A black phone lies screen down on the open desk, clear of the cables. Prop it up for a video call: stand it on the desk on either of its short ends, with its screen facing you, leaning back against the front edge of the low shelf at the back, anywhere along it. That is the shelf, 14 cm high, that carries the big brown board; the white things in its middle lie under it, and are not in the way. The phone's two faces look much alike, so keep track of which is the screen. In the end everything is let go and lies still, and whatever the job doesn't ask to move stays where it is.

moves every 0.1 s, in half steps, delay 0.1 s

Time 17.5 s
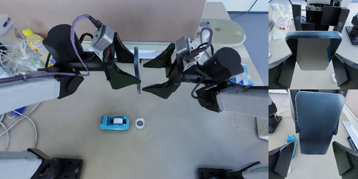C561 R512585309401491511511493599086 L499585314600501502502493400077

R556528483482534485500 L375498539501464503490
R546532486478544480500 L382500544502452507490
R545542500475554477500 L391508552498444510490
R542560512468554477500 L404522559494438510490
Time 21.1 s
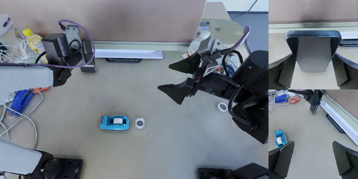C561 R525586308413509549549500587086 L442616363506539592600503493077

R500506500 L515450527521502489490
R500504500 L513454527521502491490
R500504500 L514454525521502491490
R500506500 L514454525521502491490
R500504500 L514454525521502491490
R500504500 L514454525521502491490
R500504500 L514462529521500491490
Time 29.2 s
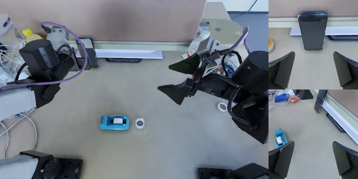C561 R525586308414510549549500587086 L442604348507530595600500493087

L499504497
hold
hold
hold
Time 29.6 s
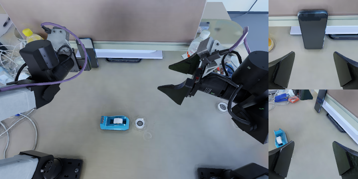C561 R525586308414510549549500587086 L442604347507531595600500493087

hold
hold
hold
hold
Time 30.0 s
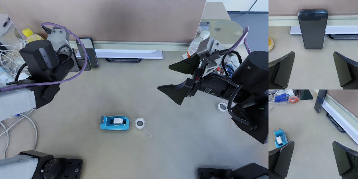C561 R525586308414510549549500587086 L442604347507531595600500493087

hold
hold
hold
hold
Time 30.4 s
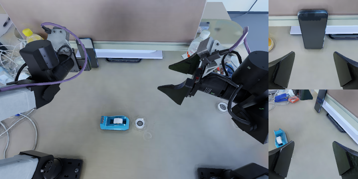C561 R525586308414510549549500587086 L442604347507531595600500493087

hold
hold
hold
hold
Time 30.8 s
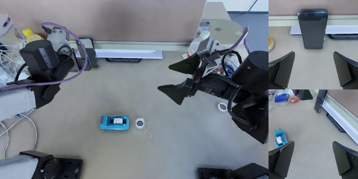C561 R525586308414510549549500587086 L442604347507531595600500493087

done
